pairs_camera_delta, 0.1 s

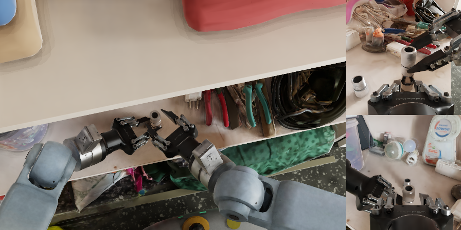R -42 8 961, -57 -48 66, 75 -64 19, 50. L -44 23 1021, 71 -27 65, 53 81 -25, 27. Camera 1003, 0 -28 -96

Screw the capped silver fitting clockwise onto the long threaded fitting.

R: position x=+7 y=-7 z=-24 rotation rx=-0.1 ry=-0.4 rz=-1.4 grip=+1 | L: position x=+0 y=+0 z=+0 rotation rx=+0.0 ry=+0.0 rz=+0.1 grip=+16
